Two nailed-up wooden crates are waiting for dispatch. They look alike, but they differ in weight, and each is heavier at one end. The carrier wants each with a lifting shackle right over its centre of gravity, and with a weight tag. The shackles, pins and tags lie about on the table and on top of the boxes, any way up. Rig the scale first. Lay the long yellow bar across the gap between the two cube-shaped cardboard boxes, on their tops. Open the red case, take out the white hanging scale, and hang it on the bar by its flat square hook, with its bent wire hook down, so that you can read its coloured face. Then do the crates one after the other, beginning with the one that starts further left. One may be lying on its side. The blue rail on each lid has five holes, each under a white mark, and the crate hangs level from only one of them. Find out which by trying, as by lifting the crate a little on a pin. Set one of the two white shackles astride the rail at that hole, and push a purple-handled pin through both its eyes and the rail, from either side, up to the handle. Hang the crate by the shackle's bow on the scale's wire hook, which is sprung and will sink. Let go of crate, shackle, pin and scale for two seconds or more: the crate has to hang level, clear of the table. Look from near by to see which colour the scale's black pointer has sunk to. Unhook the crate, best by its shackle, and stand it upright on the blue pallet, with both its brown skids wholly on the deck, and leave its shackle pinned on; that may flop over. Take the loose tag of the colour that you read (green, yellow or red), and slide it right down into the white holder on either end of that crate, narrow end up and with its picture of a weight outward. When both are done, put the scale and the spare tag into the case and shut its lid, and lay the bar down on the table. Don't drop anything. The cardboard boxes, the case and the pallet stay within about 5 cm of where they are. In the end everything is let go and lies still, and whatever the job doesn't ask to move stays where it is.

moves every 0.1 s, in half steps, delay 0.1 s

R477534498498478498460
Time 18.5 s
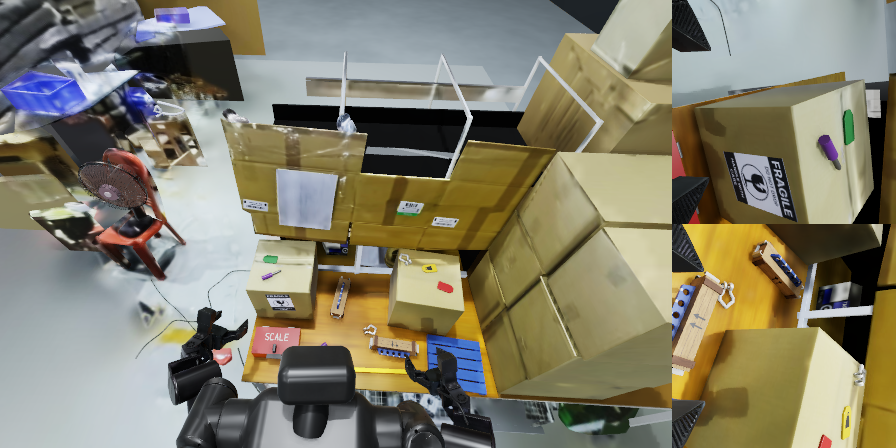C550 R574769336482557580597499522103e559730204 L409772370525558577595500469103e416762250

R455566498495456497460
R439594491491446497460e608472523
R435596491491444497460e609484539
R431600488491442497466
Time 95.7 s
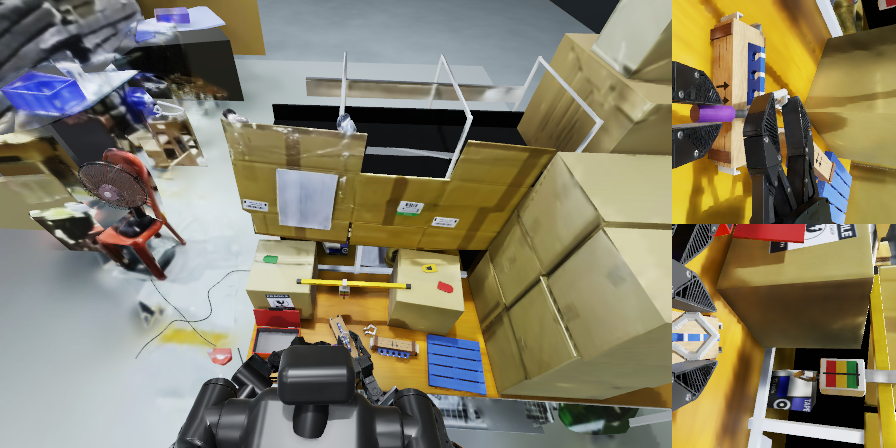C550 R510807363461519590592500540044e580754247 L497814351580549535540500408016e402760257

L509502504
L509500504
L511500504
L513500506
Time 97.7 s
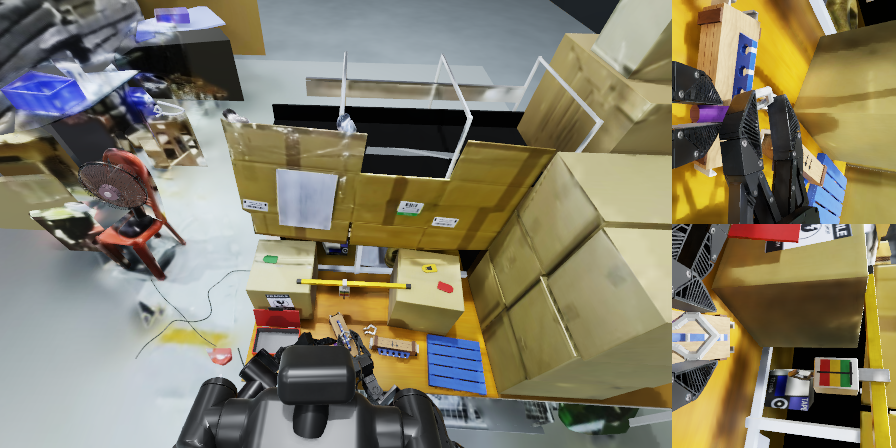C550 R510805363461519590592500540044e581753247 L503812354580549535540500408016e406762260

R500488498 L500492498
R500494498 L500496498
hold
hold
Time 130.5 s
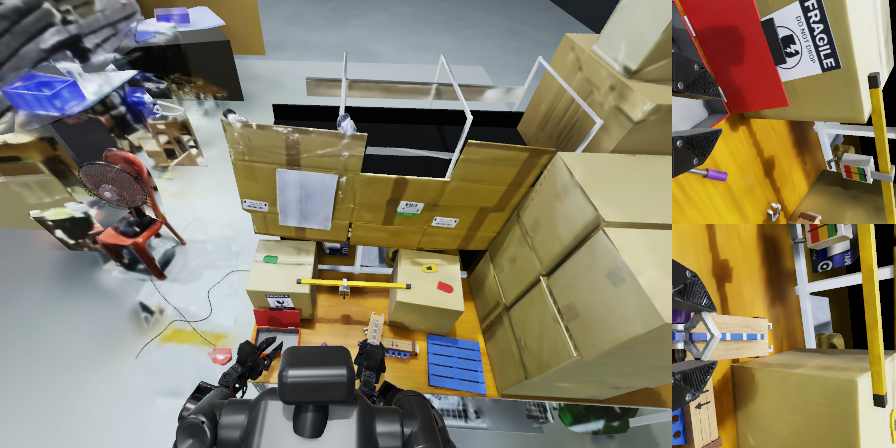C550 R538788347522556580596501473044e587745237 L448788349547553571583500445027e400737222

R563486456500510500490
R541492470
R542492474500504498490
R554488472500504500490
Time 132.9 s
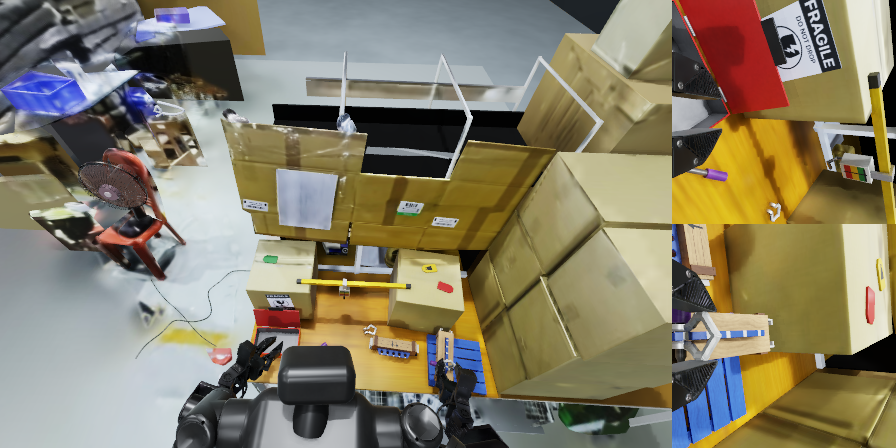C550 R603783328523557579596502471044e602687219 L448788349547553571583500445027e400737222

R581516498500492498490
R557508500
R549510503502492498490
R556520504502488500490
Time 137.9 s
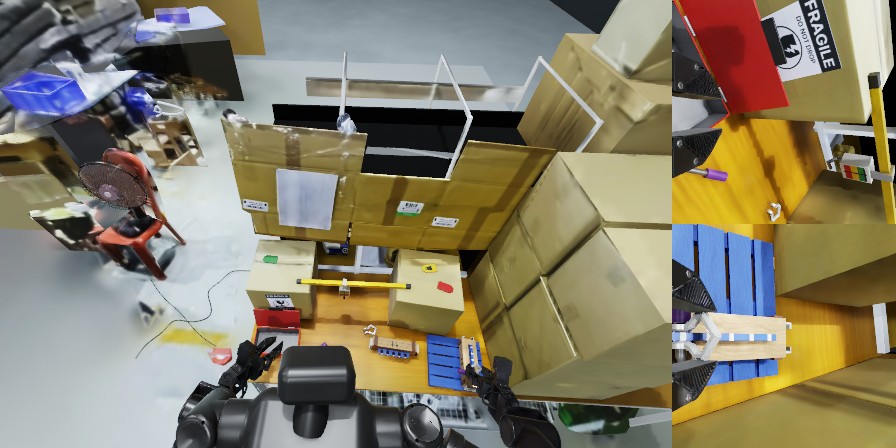C550 R634804329510578562598502482044e611689234 L448788349547553571583500445027e400737222

R502506510468500504490
R503504506482500501490
R503502504494498501490
R505504495498500500518
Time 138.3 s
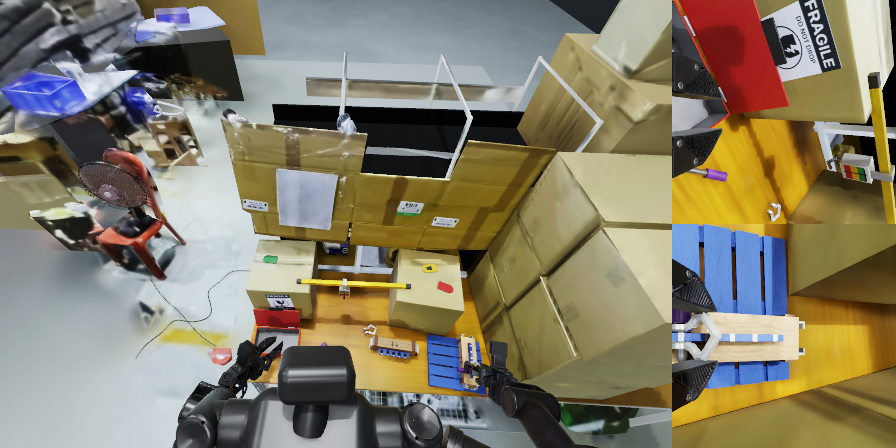C550 R633805332508587549598501482044e614688241 L448788349547553571583500445027e400737222

R503502495498500500518
R503502495498500500517
R501504494498500500508
R501506492
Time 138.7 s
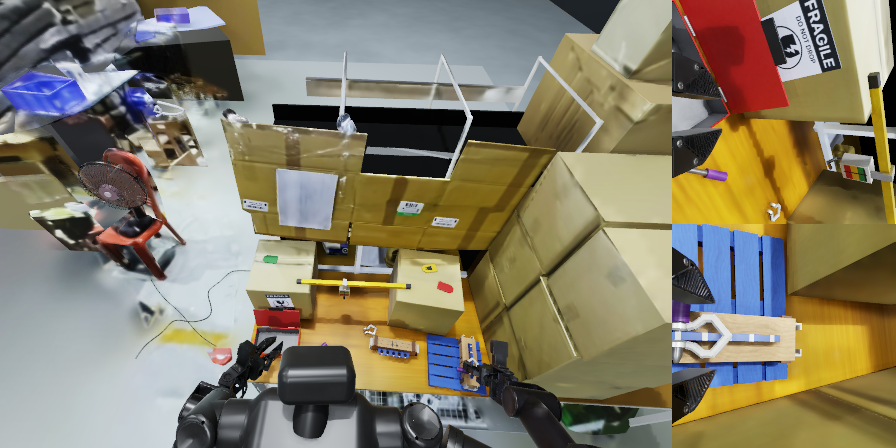C550 R634804332507587549598501482059e614688241 L448788349547553571583500445027e400737222

R501506492
R501506492
R501506492
R501504494
R501502496
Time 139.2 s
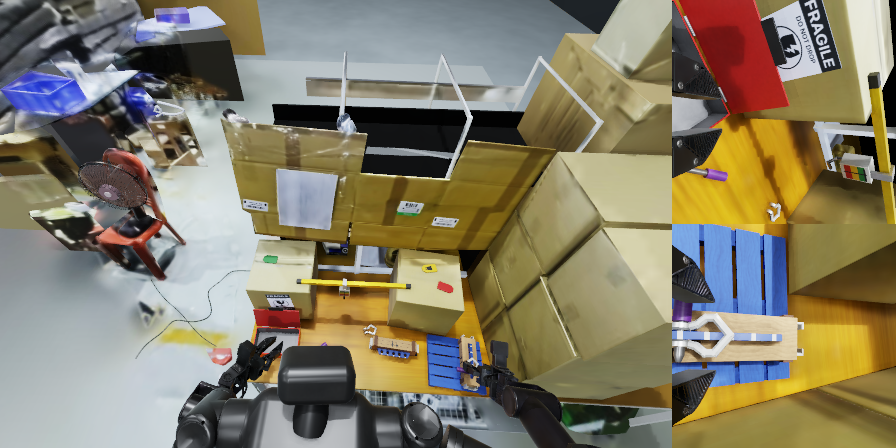C550 R634805332507587548598501482060e614688241 L448788349547553571583500445027e400737222

R499484494
R499468494
R501448494
R499440494
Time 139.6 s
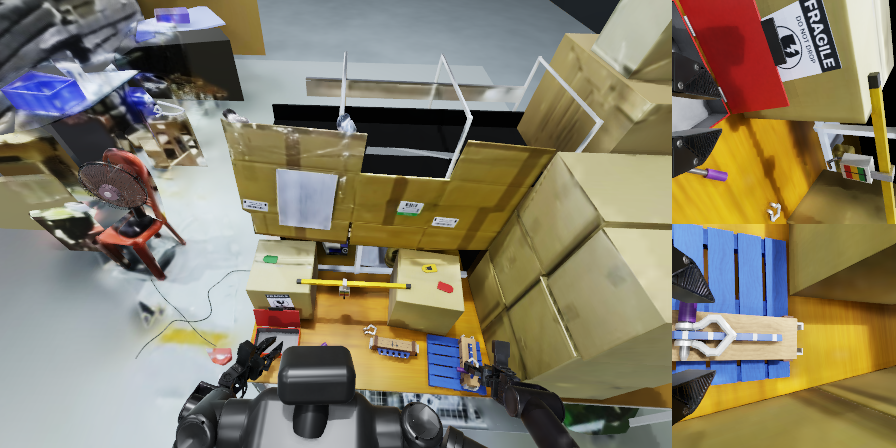C550 R634801330507588547598501482060e613686238 L448788349547553571583500445027e400737222

R501426494
R499416492
R503446495e484492470
R502480500e493504485
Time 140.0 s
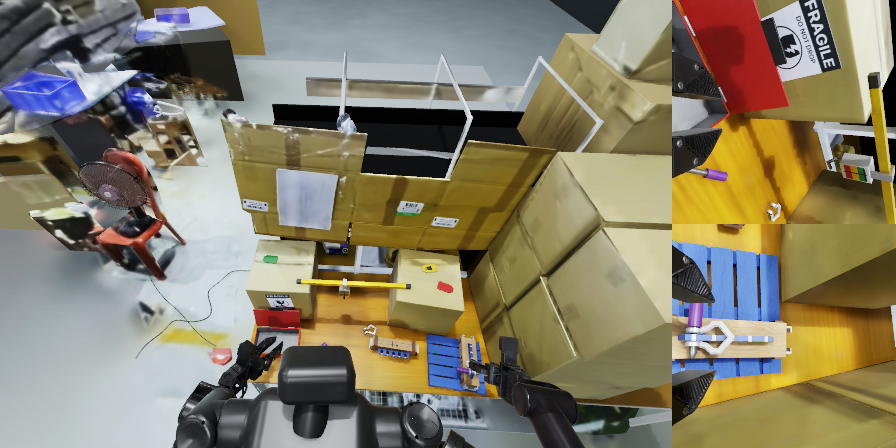C550 R634788329507588547598502482060e610682232 L448788349547553571583500445027e400737222

R498496502
hold
hold
hold
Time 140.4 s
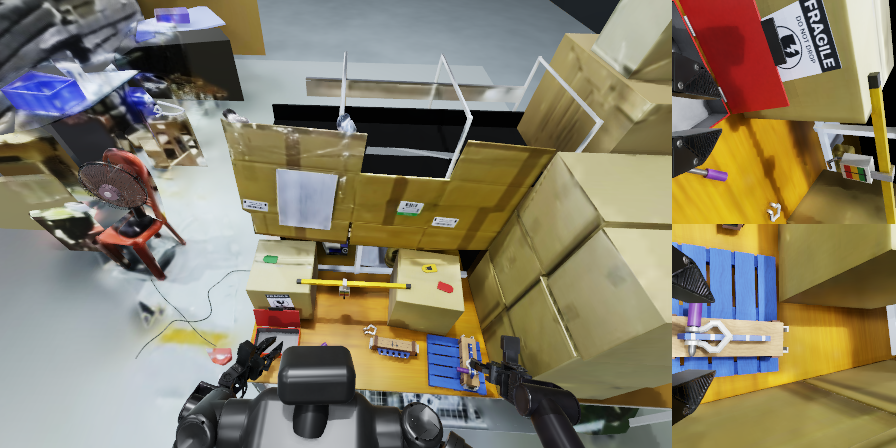C550 R634786329507588548598501482060e609683230 L448788349547553571583500445027e400737222

R476480513512482488491
R450460527524464477491
R432456529528456475492
R436458528526456473500
R440462527525458471500
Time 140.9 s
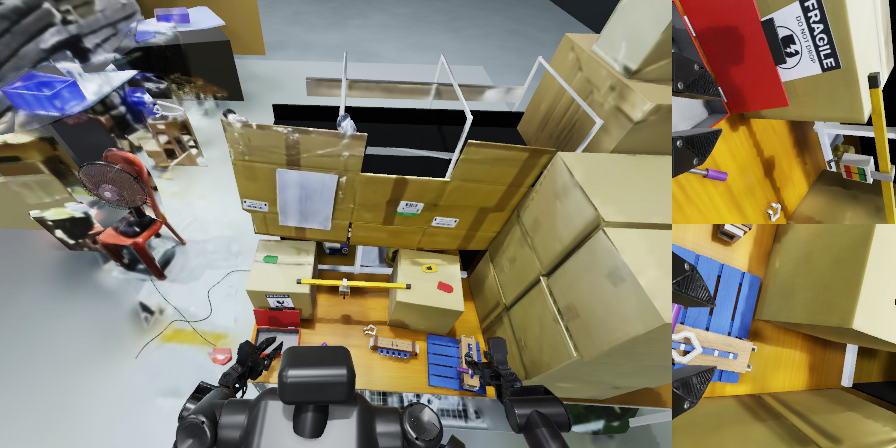C550 R625778335508577563599485507053e605681224 L448788349547553571583500445027e400737222

R442464527525460471500
R446468526523460469500
R450468527523460467500
R452468529522460465500
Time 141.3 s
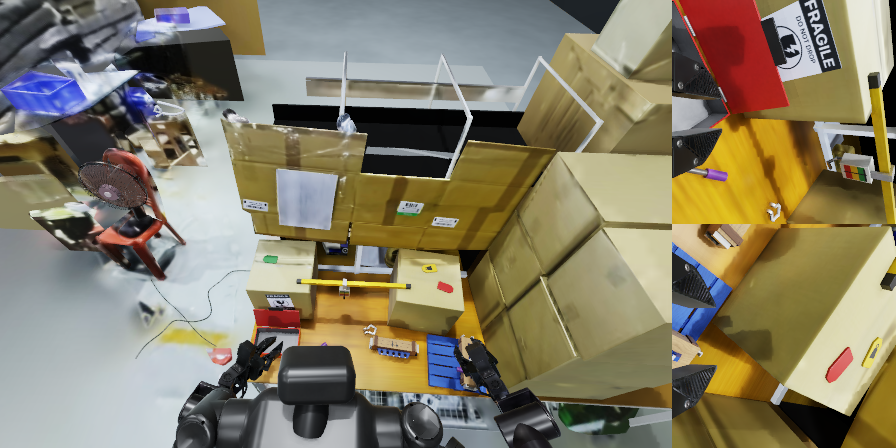C550 R614770342503563578586459530052e602681220 L448788349547553571583500445027e400737222

R456470528522462465500e502514502
R461474531520462464500e507518507
R464472535520462464500
R466470537520460462500
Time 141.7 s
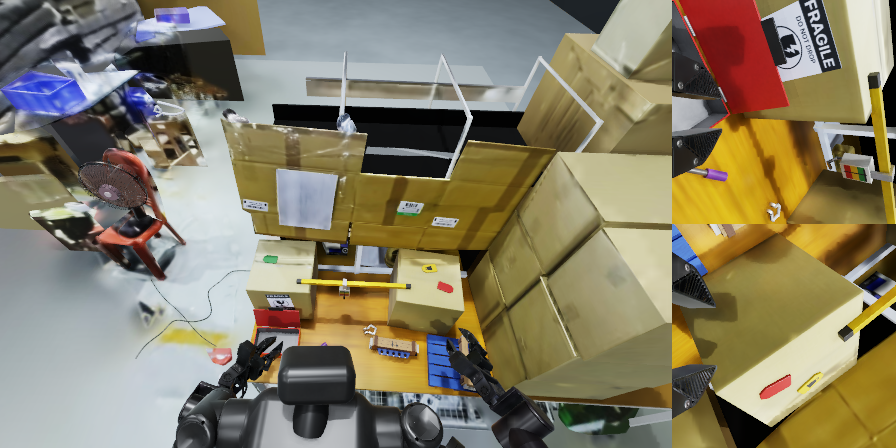C550 R606764348494551586560433544052e603683221 L448788349547553571583500445027e400737222

R470474536517462460500
R474474537517462460500
R472474538517462458500
R479476538515462459500
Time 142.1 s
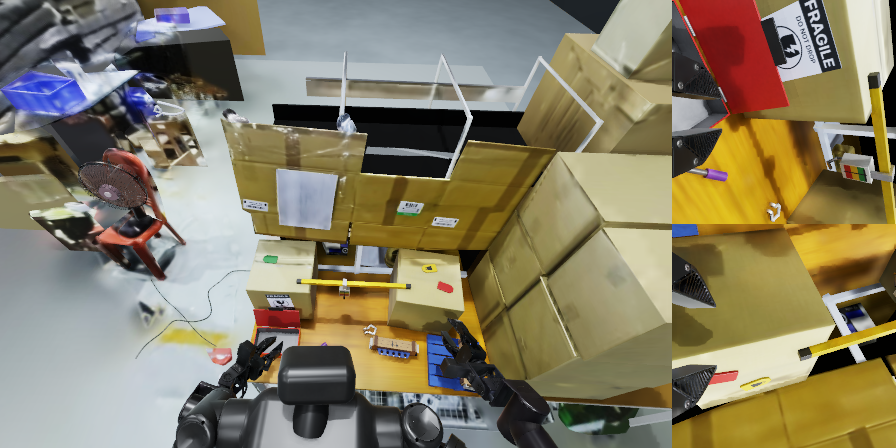C550 R599759354483544588524415547052e607684226 L448788349547553571583500445027e400737222

R479474538515460459500
R484476537513460457500
R486480537511460457500
R489480539511460457500
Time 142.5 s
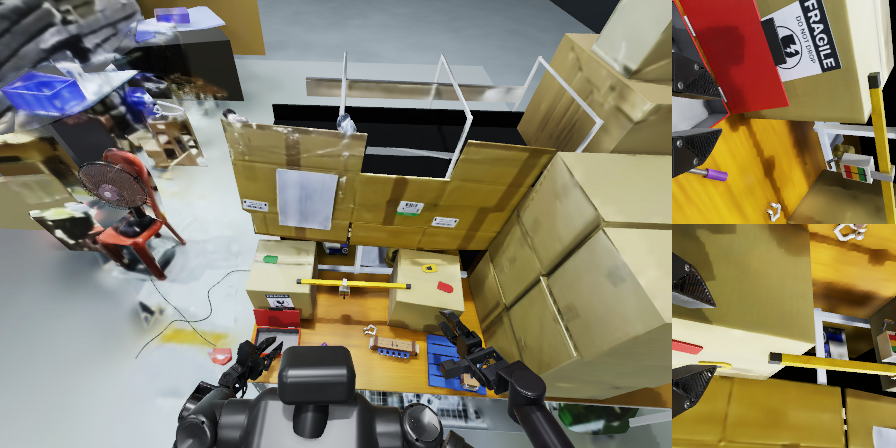C550 R595755361471543585484410540052e611685233 L448788349547553571583500445027e400737222

R491482538511460457500
R495482538509460458500
R497482537507460458500
R499484539507458458500
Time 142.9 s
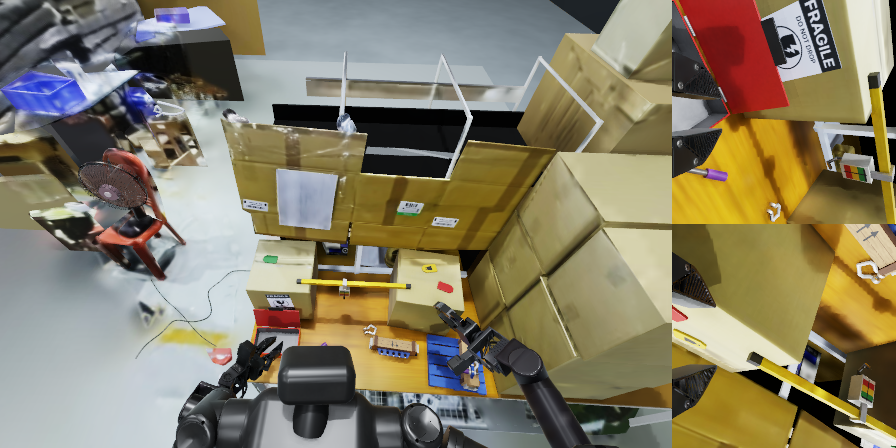C550 R593753367461549578447419525052e615686243 L448788349547553571583500445027e400737222

R501486538507458460500
R503484538505456462500
R504486536503456461500
R507486539505456462500
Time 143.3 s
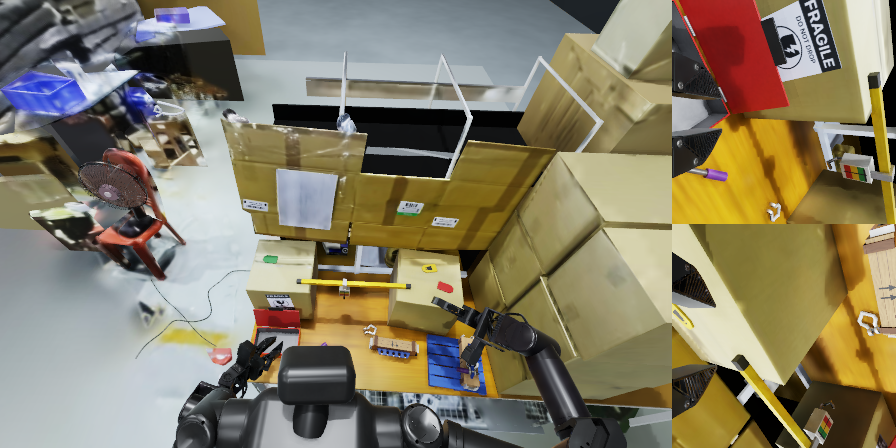C550 R594752373454561565421439502052e618688256 L448788349547553571583500445027e400737222

R507486537504454465500
R508490535502454465500
R509488537502454465500
R510492533502456467500
